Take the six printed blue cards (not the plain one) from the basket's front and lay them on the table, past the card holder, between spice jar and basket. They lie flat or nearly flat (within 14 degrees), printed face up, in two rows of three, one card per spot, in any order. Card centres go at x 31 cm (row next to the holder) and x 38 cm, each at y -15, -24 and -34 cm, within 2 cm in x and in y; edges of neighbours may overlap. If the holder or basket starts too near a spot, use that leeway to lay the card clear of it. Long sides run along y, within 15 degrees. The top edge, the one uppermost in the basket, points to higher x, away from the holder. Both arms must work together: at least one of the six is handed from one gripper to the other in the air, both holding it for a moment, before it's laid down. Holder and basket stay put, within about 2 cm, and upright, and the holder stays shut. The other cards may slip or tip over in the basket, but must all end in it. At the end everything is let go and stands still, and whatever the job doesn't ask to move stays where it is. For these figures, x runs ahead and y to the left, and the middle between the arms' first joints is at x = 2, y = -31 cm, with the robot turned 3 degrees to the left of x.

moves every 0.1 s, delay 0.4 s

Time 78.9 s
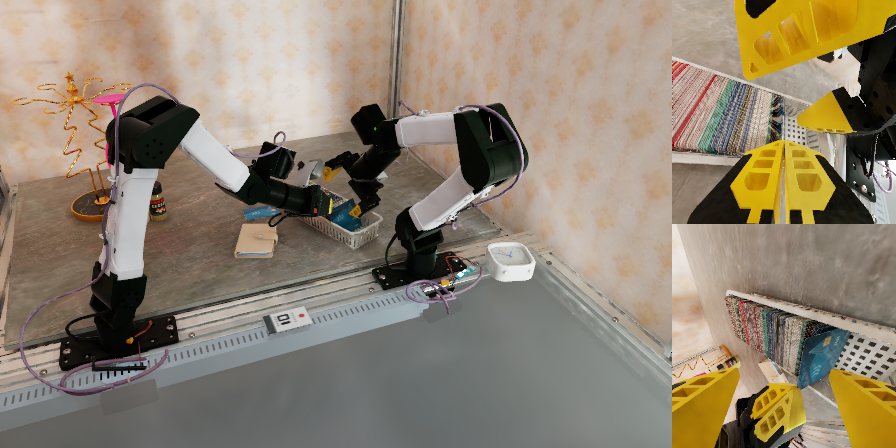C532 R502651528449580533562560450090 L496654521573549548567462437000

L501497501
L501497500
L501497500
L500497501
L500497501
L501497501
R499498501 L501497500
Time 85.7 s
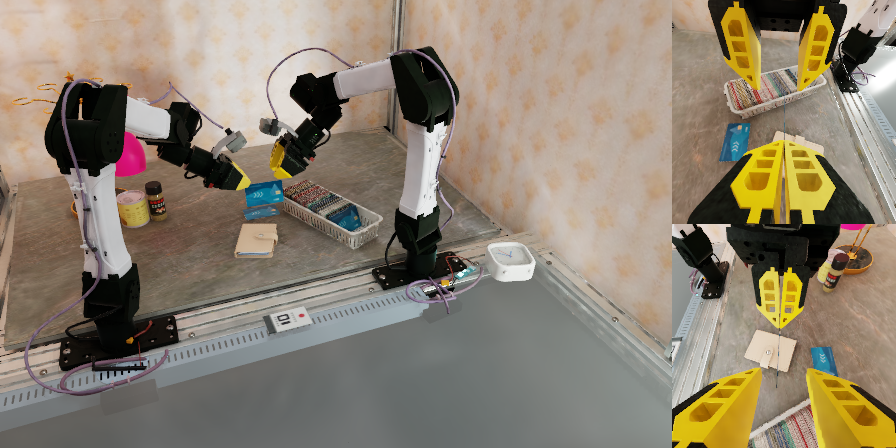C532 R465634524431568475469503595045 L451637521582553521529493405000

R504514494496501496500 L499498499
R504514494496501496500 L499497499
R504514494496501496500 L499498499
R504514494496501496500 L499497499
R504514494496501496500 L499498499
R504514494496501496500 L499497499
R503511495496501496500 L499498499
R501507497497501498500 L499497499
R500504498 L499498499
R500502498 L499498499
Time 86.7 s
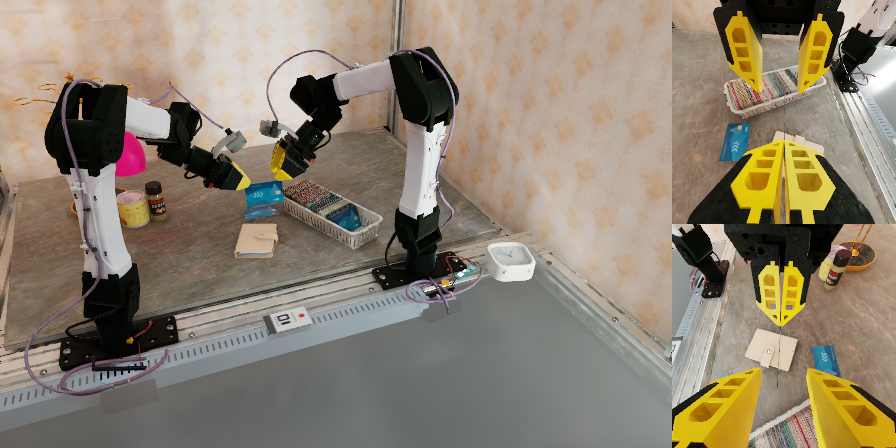C532 R465636524431568474469505595045 L451637521582553521529493405000

L499498499
L499497499
L499497499
L499498499
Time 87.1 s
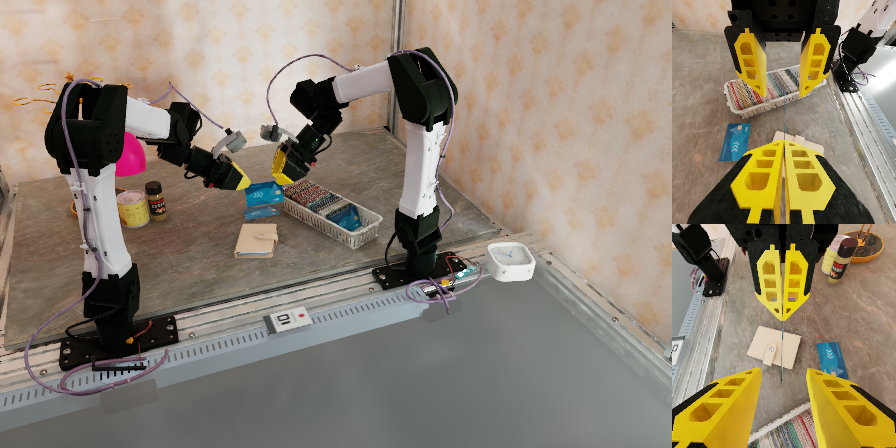C532 R466638523433569474470507595045 L451637521582553521529493405000

R498503496499499499490 L499498499
R497505494499498499490 L499498499
R497504495499498499480 L499498499
R499503498499499499485 L498498499
R500501500500500500492 L499498499
L499498499
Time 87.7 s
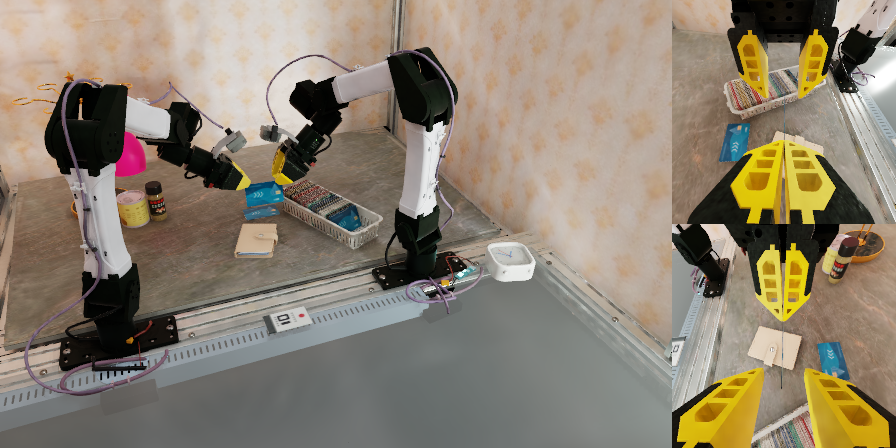C532 R466638522433569473470508595038 L451637521582553521529493405000

L500498499
hold
R500499501500500500488
R501498502500500500488
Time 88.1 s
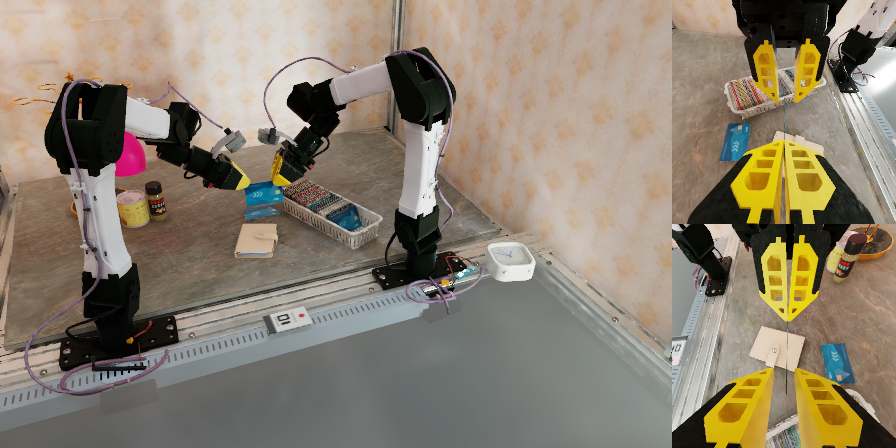C532 R465639521434569472469509595021 L451637521582552521529493405000

R501498502500500500486
R501498502500500500493
R501498501
R501498501
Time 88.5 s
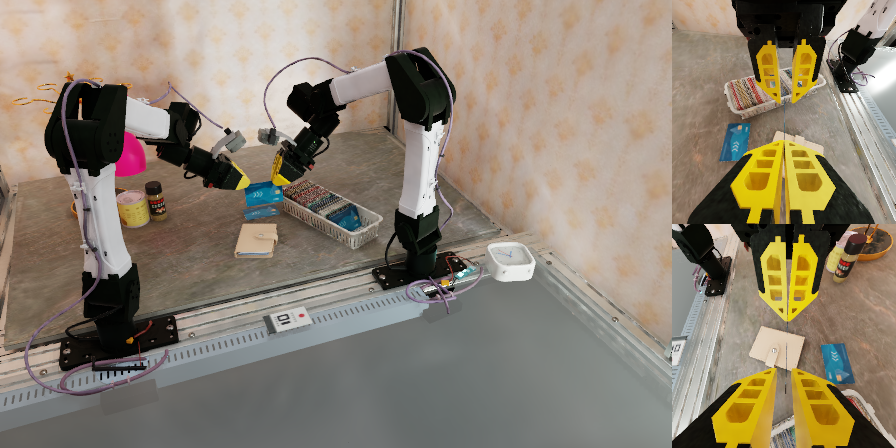C532 R465639522434569472469509595011 L451637521582552521529493405000

R501498501
R501498501
R501498501
R501498500
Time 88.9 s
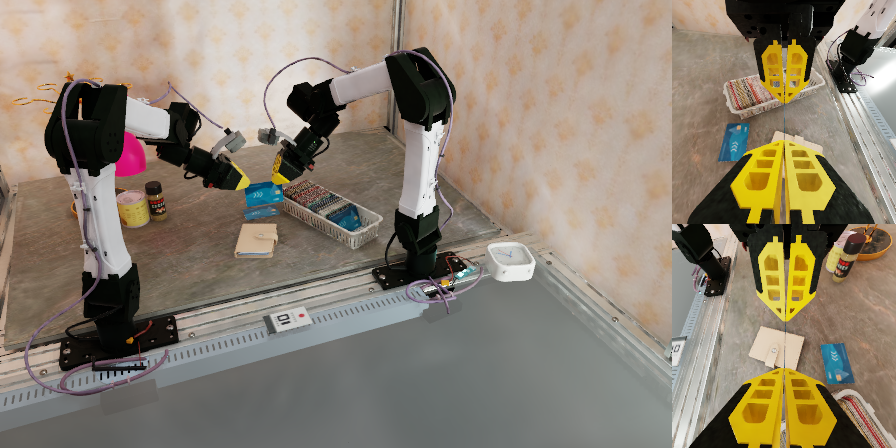C532 R465639522434569472469509595001 L451637521583552521529492405000

hold
R500498500 L499499500500499501522
R500498500 L499499500500499501522
R500498500 L499499500500499501516
R500498500
R500497500 L500503501
R500497500 L500503501
R500498500 L494499500
R500497500 L489494499
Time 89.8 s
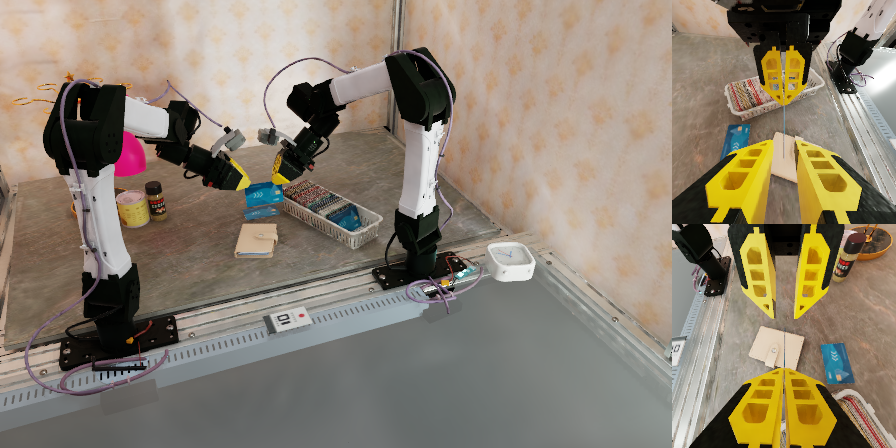C532 R465639522434569472469509595000 L451636521583552521529493405021

R500497500 L485490498
R500497500 L485485497
R500497500 L492484485498498497500
R500497500 L499485473494495494500
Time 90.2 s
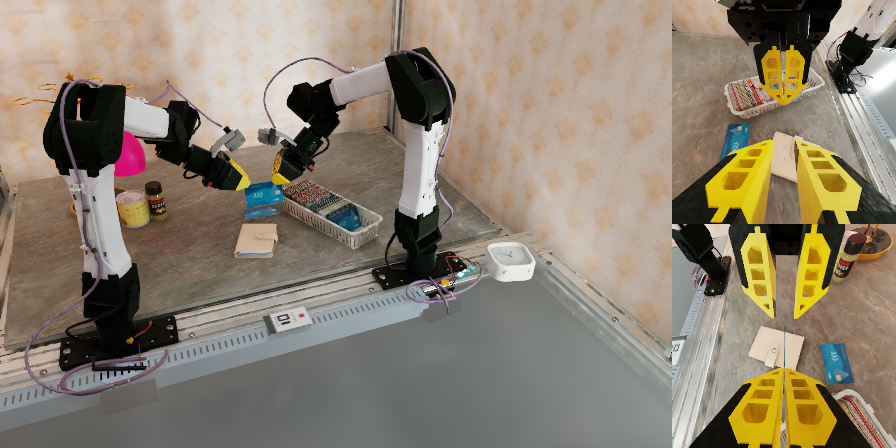C532 R465639522434569472469509595000 L450636521583552521529493405021

R493496507 L508493461490493491500
R486496514498500500500 L515503457486491490500
R487497513 L515507473488492492500
R481500511493500499500 L520510477488492492500
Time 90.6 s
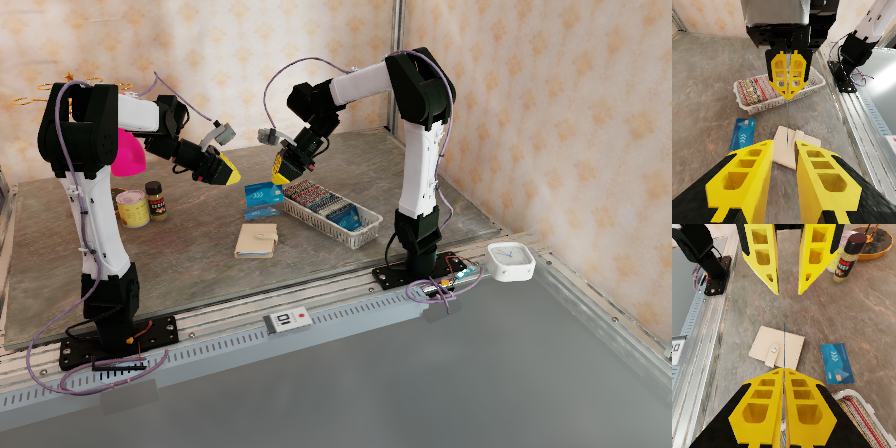C532 R465639522434569472469509595000 L446631519582552524532494405021

R475502508488500498500 L522513479488491493500
R476501506488500498500 L519514482489492494500
R471503502487500497500 L518511487491491495500
R468501497485500497500 L517511493493489496500
